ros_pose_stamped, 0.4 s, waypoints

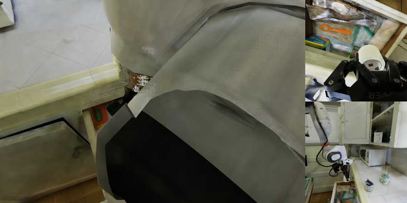R 404 10 12, 15 0 -99, -6 100 -1, 58. Camera 259 98 369, 36 -27 -89, -61 -79 0
pose: {position: {x: 0.4044, y: 0.0099, z: 0.0119}, orientation: {x: -0.030, y: 0.997, z: -0.003, w: 0.075}}
gripper: {position: 0.0584}

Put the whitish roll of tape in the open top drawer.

pose: {position: {x: 0.3871, y: -0.0029, z: -0.1126}, orientation: {x: 0.016, y: 0.997, z: -0.003, w: 0.075}}
gripper: {position: 0.0178}
